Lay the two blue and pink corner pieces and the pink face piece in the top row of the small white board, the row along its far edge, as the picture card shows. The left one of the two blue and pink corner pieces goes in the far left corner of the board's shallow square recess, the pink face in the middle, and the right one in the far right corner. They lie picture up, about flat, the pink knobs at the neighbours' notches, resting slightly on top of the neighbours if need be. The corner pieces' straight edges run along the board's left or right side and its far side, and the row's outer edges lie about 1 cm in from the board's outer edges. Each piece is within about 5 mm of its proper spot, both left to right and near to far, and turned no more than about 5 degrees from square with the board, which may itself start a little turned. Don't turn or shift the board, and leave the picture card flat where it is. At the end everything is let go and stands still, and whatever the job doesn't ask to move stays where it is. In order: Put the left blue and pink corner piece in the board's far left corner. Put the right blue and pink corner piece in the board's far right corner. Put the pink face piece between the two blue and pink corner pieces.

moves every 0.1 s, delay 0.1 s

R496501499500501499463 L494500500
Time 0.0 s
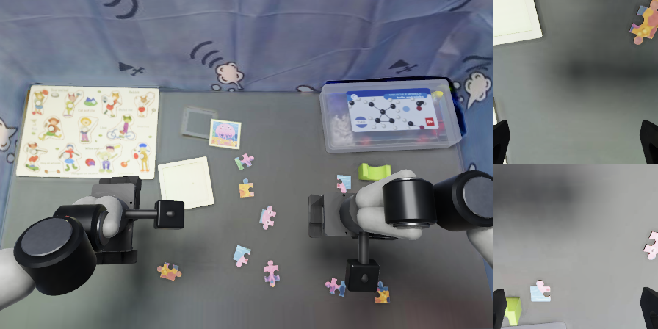C573 R540653271497600500400497502089e601596211 L448654269498600499504499400089e396565214

R492504497500503498462 L488500500500500499500
R489505496500503498477e499496504 L483500500
R489505497500503498500e500491505 L482500501501499499500
R494501501501503498500 L486501500e501486492
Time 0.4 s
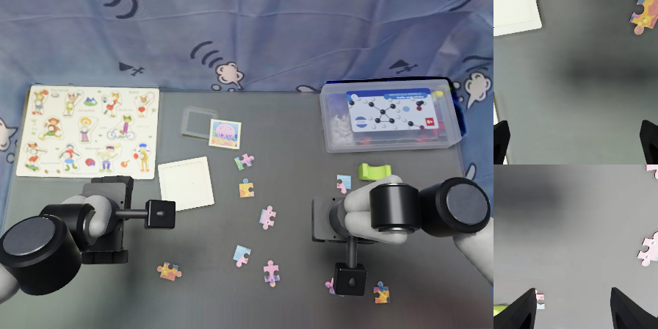C573 R536655269499600499400499504050e601597211 L444653269499600499504499400089e395562212

R494500501501503499500 L485501500e502486493
R491503497 L485498503
R489505496500502500500e499494505 L485496506
R490505497500503499500e499490506 L481499502
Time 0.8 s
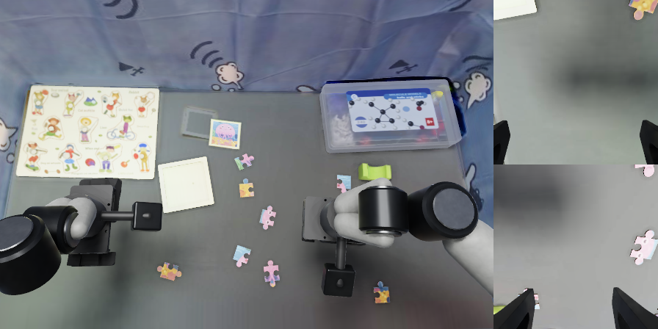C573 R533655268499600500400499507051e600596213 L439654268501600499504499400089e395558208

R492501501501503499500 L482498502
R492501502501503499500 L483498502
R488504497500503500500e497498505 L482498503
R493504498e499490506 L487499502
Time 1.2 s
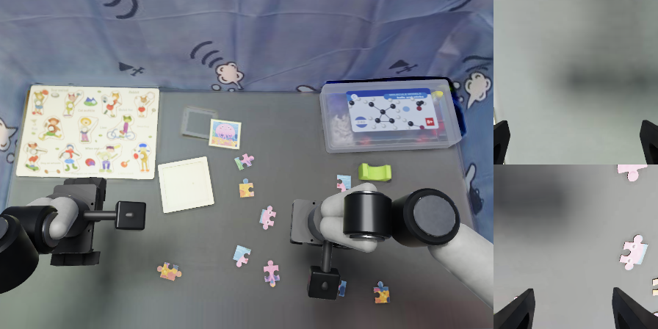C573 R529657267500600500401500510051e599595214 L433653268501600499504499400089e395556205

R494501501 L487499502e503491496
R493503502501503499500 L487499501e503491495
R488507496499503499500 L484497503
R487507496499503499500e495498508 L487497504
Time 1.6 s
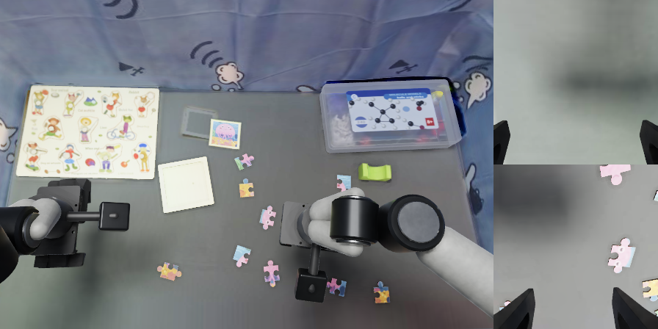C573 R525657267499600501401499512051e598595216 L428653267500600499505498400089e396553202

R487508495499503500500e496494508 L482498502
R490503503502504500500 L481498502
R490504504502504499500 L482498502
R491505497 L487499501
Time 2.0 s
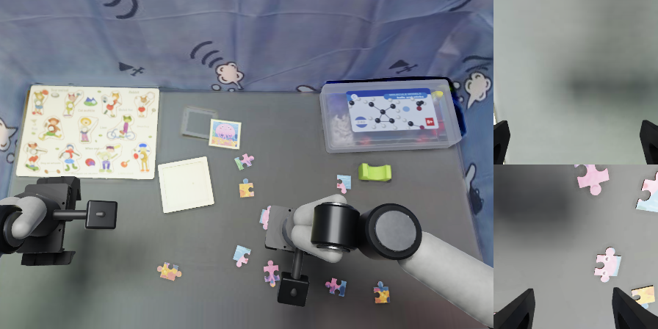C573 R519659265499600501401499516051e596595219 L423653268501600500504500400089e396552200

R492506497499502500500e496492508 L489499501
R491508496499503499500e496490510 L490499501
R490505502502504499500 L487499501
R488504504502504500500 L487500500
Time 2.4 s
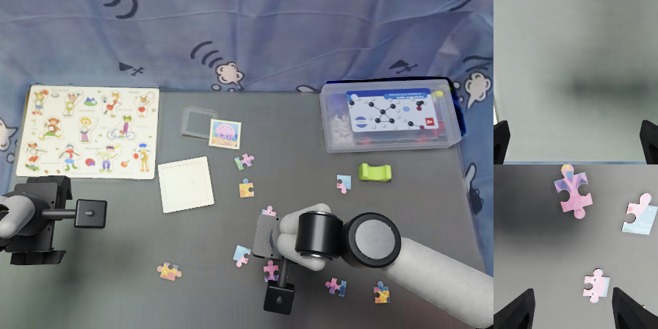C573 R515662263499600500402499518051e594595221 L419652268501600500504500400089e396551199

R488508496 L488500501
R489509496499503499500e493497511 L488499501
R490511496499504499500e493493512 L487499501
R493503504 L490500500
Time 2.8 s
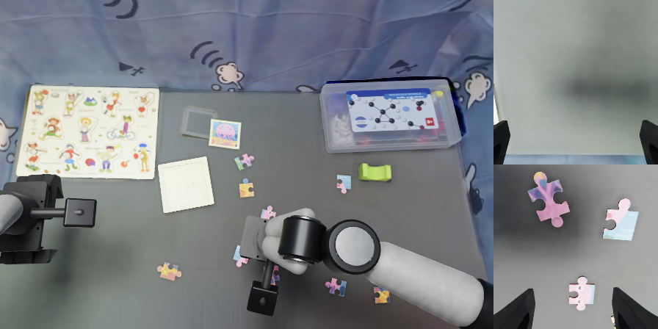C573 R509665260499600498402499521051e592597224 L416651268501600500505500400089e396550197

R493502506502503500500 L494500500
R492508499500503499500e494497509 L497501500
R492510497500503499500e493494511 L497501500
R492506502 L497501500
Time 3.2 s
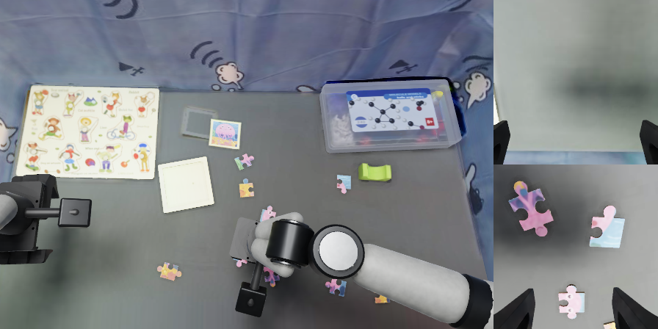C573 R506667260499600499403500523051e590596227 L414651268501600500505500400089e396550197

R493504505502503500500 L497501500
R494506500500503500500 L497501500
R495507498e494495508 L498501500
R496508497499502499500e494492510
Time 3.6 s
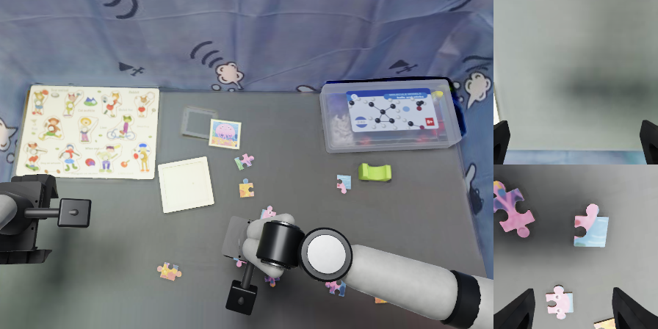C573 R503668261499600501403499526051e588596229 L414651268500600500505500400089e396550197

R496504501
R497500505
R498503502500503500500
R499505501500503500500
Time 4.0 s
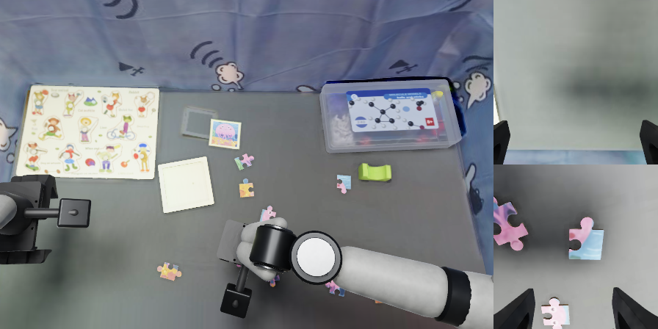C573 R501670260499600501404499527051e586595231 L414652268500600500505500400089e396550197

R498506499e496495506
R498507499500502500500e495493507
R498504501
R497503503500503500500
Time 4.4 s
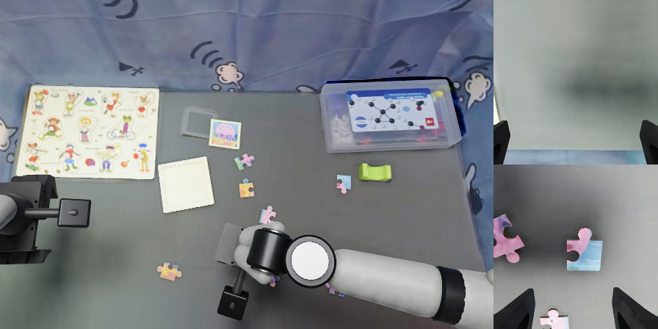C573 R500672259499600500404499528051e585594233 L414652268500600500505500400089e396550197

R498505501
R498506500
R498506499500502499500
R499507498
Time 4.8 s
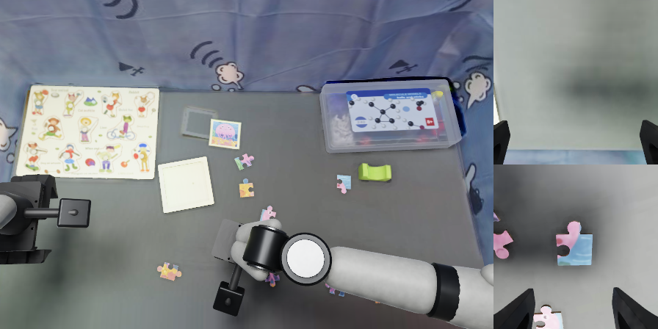C573 R498672260499600501405498530051e583595234 L414652268500600500504500400089e396550197

R499507497499502499500e496499504
R501506499e497497504
R500502501
R500500502
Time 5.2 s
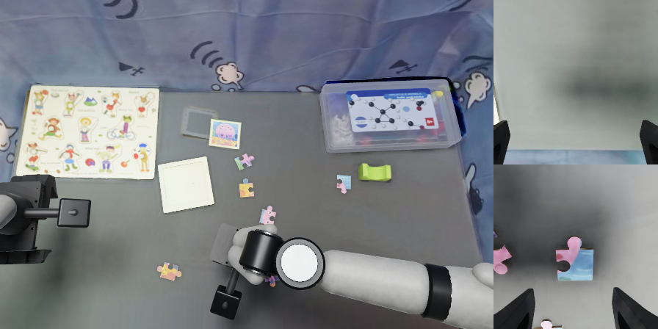C573 R498674258500600500405500531051e582595235 L414652268500600500505500400089e396550197

hold
R501501502
R501501502
hold
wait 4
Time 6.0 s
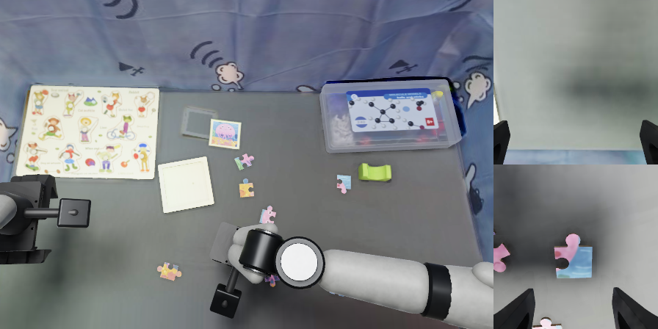C573 R498674259500600500405500531051e582595235 L414652268500600500505500400089e396550197

hold
R500504500
R500507501
R500508501500499500500
R500507500
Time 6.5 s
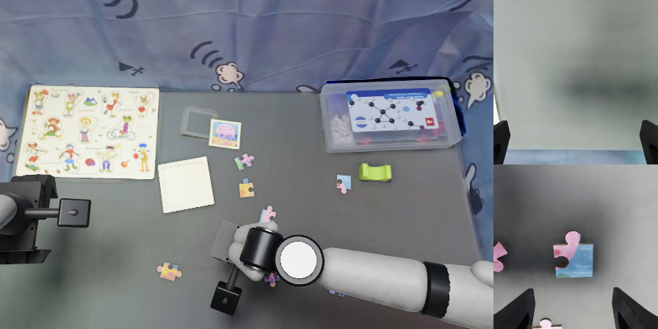C573 R498676260500600500405500532051e582595235 L414652268500600500504500400089e396550197

R499507499500497501500
R499507499500497501500
R499506498
R499505498
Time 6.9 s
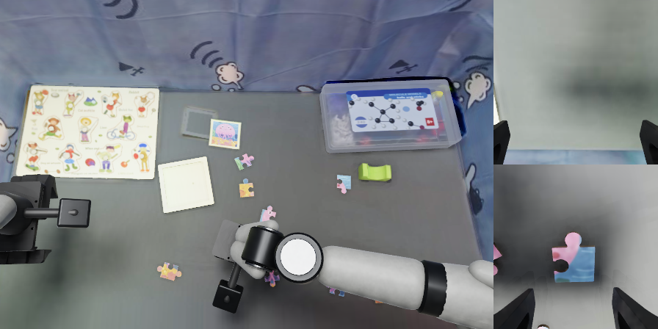C573 R499678260499600500405499531051e582596235 L414652268500600500504500400089e396550197

R499505498
R499506498
R499506498
R499506498
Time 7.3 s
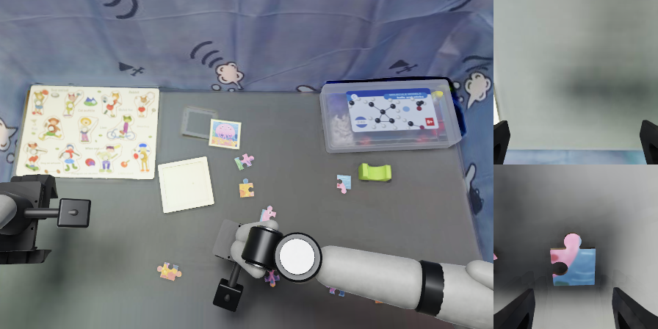C573 R499680261499600501405499531051e581597235 L414652268500600500504500400089e396550197

R499506498
R499505498
R499505498
R499505498
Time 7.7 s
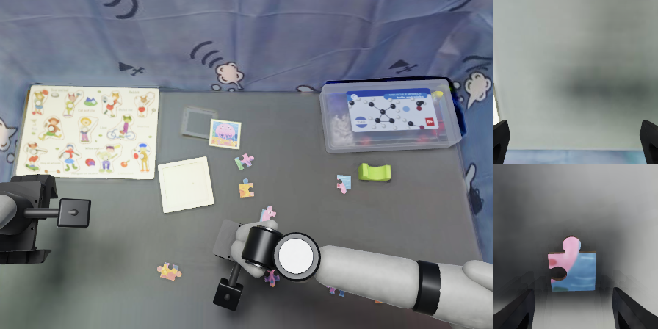C573 R499681261499600501405499531051e581598235 L414652268500600500505500400089e396550197

R499506497
R498505497
R499503497
R499502497
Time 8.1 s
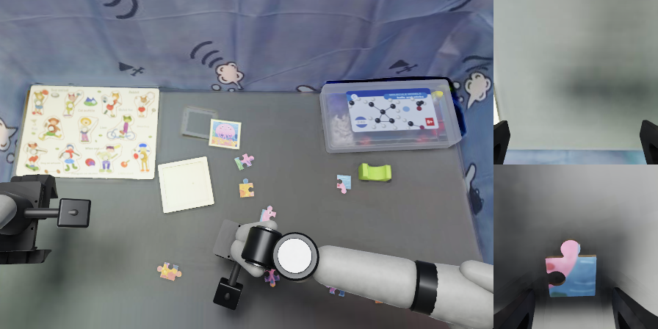C573 R498683261499600501405499532051e580598235 L414652268500600500504500400089e396550197

R499502497
R500502497
R500502497
R499502497
R500502497
R500502497
R500501497
R499501497
R499502497
R500502497
R500501497
R499501495
R499500493
R500500492
R500500493
R500502495
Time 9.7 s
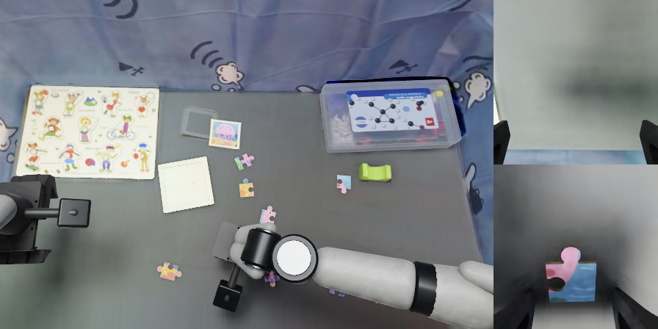C573 R498683260499600501405499530051e580599235 L414652268500600500504500400089e396550197

R501505497
R501504497
R500502496
R501502496
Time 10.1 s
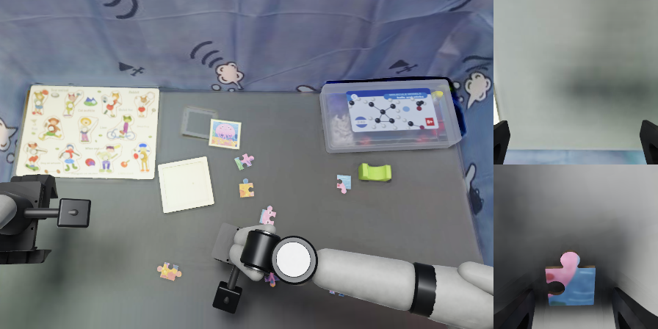C573 R498683260499600501405499530051e580599235 L414652268500600500504500400089e396550197

R501502497
R500502497
R500502497
R500502496
R501502496
R501502497
R500502497
R500502497
R500502497
R500502496
R501502496500499499495
R501502497500499499495
R500502497500500500492
R499502497500500500492
R499502497500500500492
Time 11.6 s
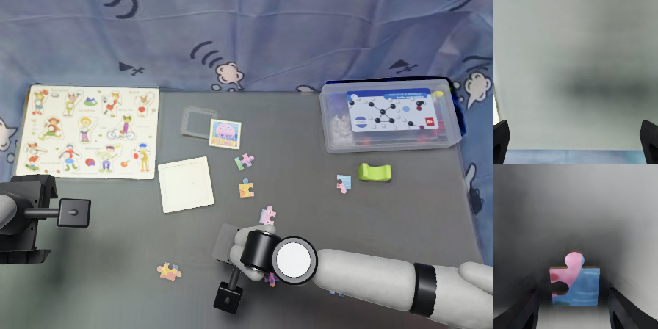C573 R498683259500600501405500530043e580599235 L414652268500600500504500400089e396550197

R499502496500500500492
R499501497500499500492
R499501497500499500492
R499501497500499500492
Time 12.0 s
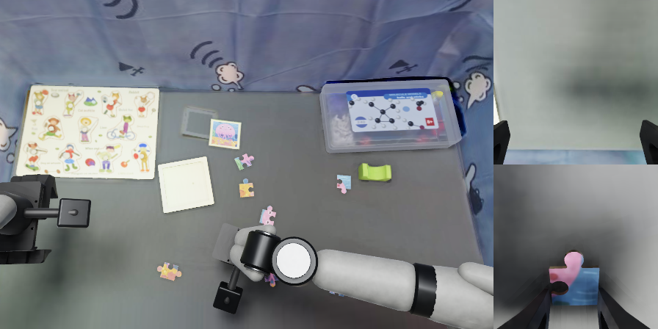C573 R498683260500600501405500531030e580599235 L414652268500600500504500400089e396550197

R499501497500499500492
R499501497500499500492
R499501497500499500495
R499501497499499500495
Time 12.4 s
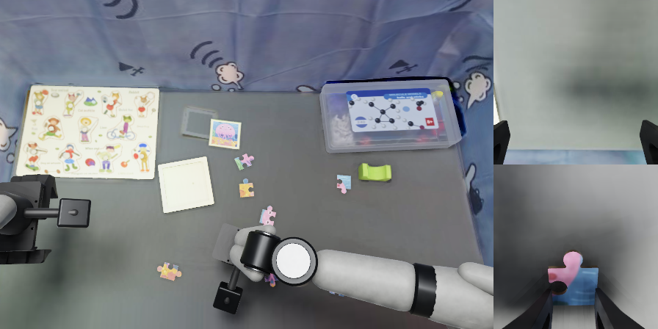C573 R498683260500600501405500530027e580599235 L414652268500600500504500400089e396550197

R499501497499499500506
R499501497
R500501497
R500501498
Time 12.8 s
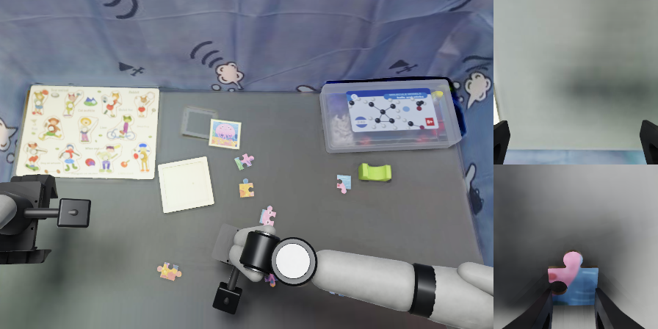C573 R498683259500600501405499530027e580599235 L414652268500600500504500400089e396550197

R500501498
R501501498
R501501498
R501501498
R500501498
R500501498
R501501498
R501501498
R500501498
R500495498
R501489498
R501486499
R500485503500499500500
R499486508501498499500
R497485509501497499500
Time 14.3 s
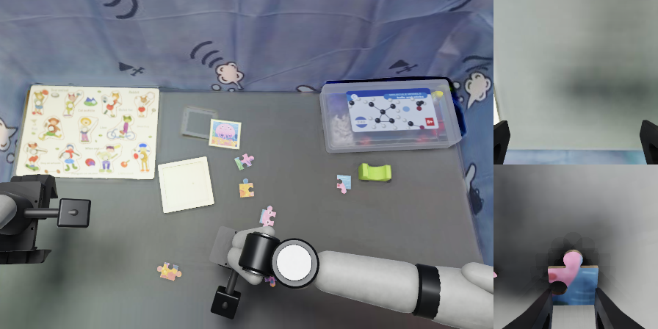C573 R497680258499600499404499529027e581598235 L414652268500600500504500400089e396550197

R495484510501497500500
R493483509500496500500
R496488507
R494492509501497500500
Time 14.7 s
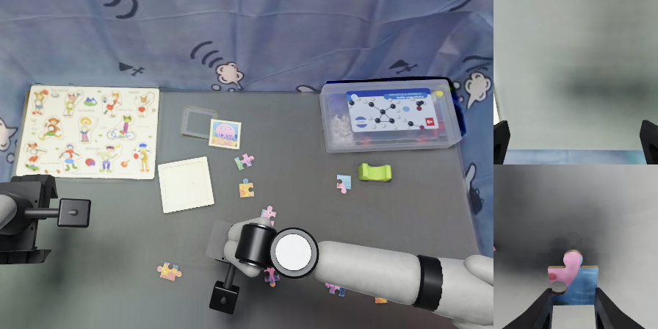C573 R496675260499600499403499525027e580596237 L414652268500600500504500400089e396550197

R492495511501497500500
R490495514501497499500
R491496515500497499500
R490495513500496499500
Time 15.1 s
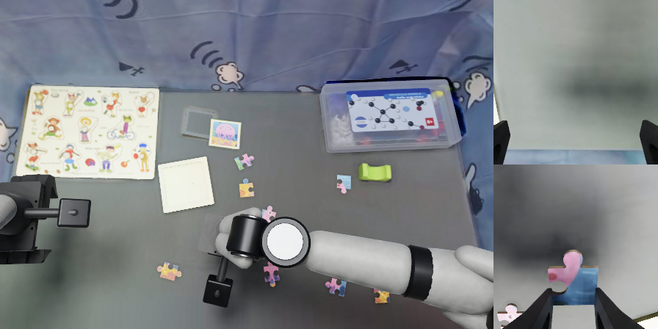C573 R492674264499600500402499521027e577596239 L414652268500600500504500400089e396550197

R491495515501497499500e489493512
R490495514501497500500e488492512
R494495511
R492497507500497500500
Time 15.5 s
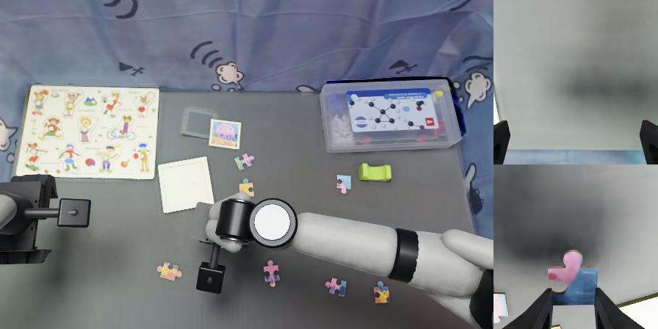C573 R488672269500600500401500517027e573595243 L414652268500600500504500400089e396550197

R491498511500497500500
R489497513500497500500
R489496515501497500500
R490497514501497500500
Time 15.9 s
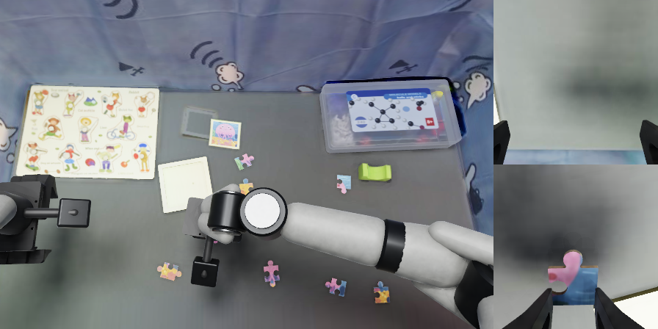C573 R485673271499600500401499513027e569596245 L414652268500600500504500400089e396550197

R490497514500497500500e487494510
R490496514500497499500e486493510
R492495511
R491496507500497501500
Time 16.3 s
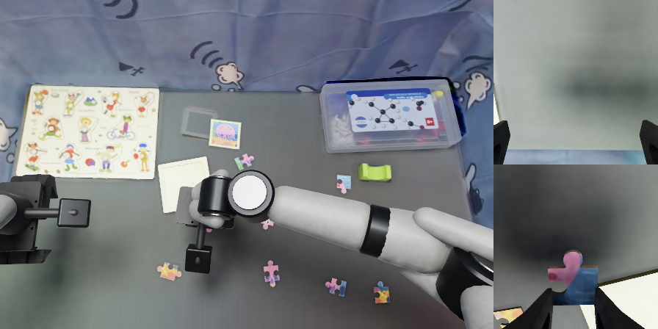C573 R481673276500600500400500509027e564595248 L414652268500600500504500400089e396550197

R492498511500497500500
R490497515501497500500
R488496513501497501500
R488495514501497501500
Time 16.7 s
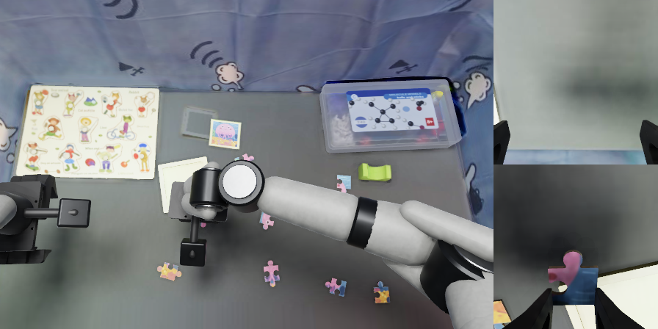C573 R478673279500600499400500505027e560596250 L414652268500600500504500400089e396550197

R489496515501497500500e484494508
R488496514501496500500e483493508
R490495510
R490496508500498501500
